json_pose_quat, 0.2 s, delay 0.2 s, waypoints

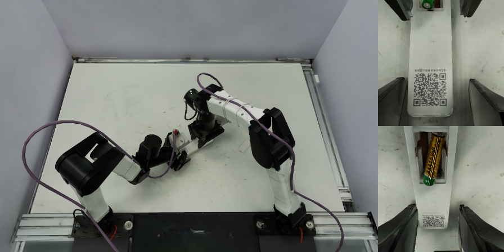R 300 -20 53, -3 -2 -100, -84 -54 4, 34. L 267 34 19, 48 -78 -41, -85 -52 0, 57. Camera -159 13 945, 51 0 -86, -1 -100 -1
{"right": {"position": [0.300, -0.020, 0.053], "rotation": [0.017, 0.877, -0.480, -0.007], "gripper": 0.034}, "left": {"position": [0.267, 0.034, 0.019], "rotation": [0.266, 0.734, -0.410, 0.472], "gripper": 0.057}}

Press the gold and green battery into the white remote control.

{"right": {"position": [0.306, -0.024, 0.059], "rotation": [0.003, 0.878, -0.479, -0.004]}, "left": {"position": [0.271, 0.034, 0.017], "rotation": [0.262, 0.739, -0.405, 0.471], "gripper": 0.058}}
